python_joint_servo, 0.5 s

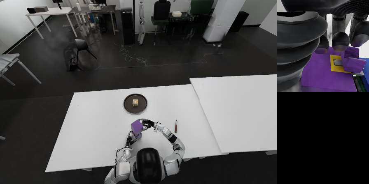R joints -32 -43 30 -14 47 19 21, 273 22 230, -50 86 1, -86 -50 -4, 68, tips -13 -63 135, -13 -146 129, 4 -79 86, 19 -84 84, 33 -87 74. L joints 18 32 -36 -26 -6 16 35, 260 74 61, 50 -82 -26, 85 52 0, 69, tips -18 58 138, -20 142 132, -1 79 85, 14 83 83, 28 83 77. Camera -73 42 1062, 64 -2 -77, -6 -100 -2
right.servo_j([-0.561, -0.747, 0.517, -0.242, 0.828, 0.329, 0.374])
right.gripper.move(0.068)
right.move_thumb(-0.013, -0.063, 0.135)
right.move_index(-0.013, -0.146, 0.129)
right.move_middle(0.004, -0.079, 0.086)
right.move_ring(0.019, -0.084, 0.084)
right.move_little(0.033, -0.087, 0.074)
left.servo_j([0.308, 0.564, -0.631, -0.446, -0.107, 0.280, 0.607])
left.gripper.move(0.069)
left.move_thumb(-0.018, 0.058, 0.138)
left.move_index(-0.020, 0.142, 0.132)
left.move_middle(-0.001, 0.079, 0.085)
left.move_ring(0.014, 0.083, 0.083)
left.move_little(0.028, 0.083, 0.077)

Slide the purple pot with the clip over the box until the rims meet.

right.servo_j([-0.528, -0.722, 0.551, -0.201, 0.768, 0.269, 0.390])
right.gripper.move(0.025)
right.move_thumb(-0.013, -0.062, 0.135)
left.gripper.move(0.027)
left.move_thumb(-0.019, 0.058, 0.138)
